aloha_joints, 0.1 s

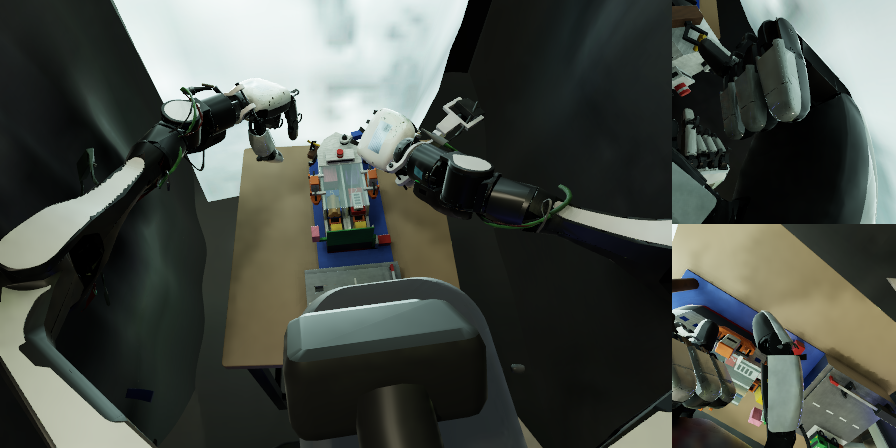R joints -11 -65 56 -68 -22 -34, 514 -100 135, 4 8 -100, -74 -67 -8, 36, tips 43 103 67, 46 42 73, 22 75 5, 35 74 -9, 46 75 -28. L joints 15 -78 104 95 -23 -44, 587 115 111, -33 -68 -65, 87 -48 7, 42, tips 38 -107 74, 39 -40 76, 22 -73 14, 35 -74 -2, 50 -73 -16. Camera 22 43 765, 51 -3 -86, -4 -100 1
[0.263, -1.355, 1.814, 1.661, -0.393, -0.770, 0.45, 0.038, -0.107, 0.074, 0.039, -0.040, 0.076, 0.022, -0.073, 0.014, 0.035, -0.074, -0.002, 0.050, -0.073, -0.016, -0.189, -1.142, 0.971, -1.179, -0.380, -0.598, 0.38, 0.043, 0.103, 0.067, 0.046, 0.042, 0.073, 0.022, 0.075, 0.005, 0.035, 0.074, -0.009, 0.046, 0.075, -0.028]

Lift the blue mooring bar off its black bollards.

[0.257, -1.230, 1.647, 1.660, -0.400, -0.674, 0.51, 0.038, -0.107, 0.074, 0.039, -0.040, 0.076, 0.022, -0.073, 0.014, 0.035, -0.074, -0.002, 0.050, -0.073, -0.016, -0.146, -1.319, 1.128, -1.159, -0.506, -0.586, 0.34, 0.043, 0.104, 0.067, 0.046, 0.042, 0.073, 0.022, 0.075, 0.005, 0.035, 0.074, -0.009, 0.046, 0.075, -0.028]
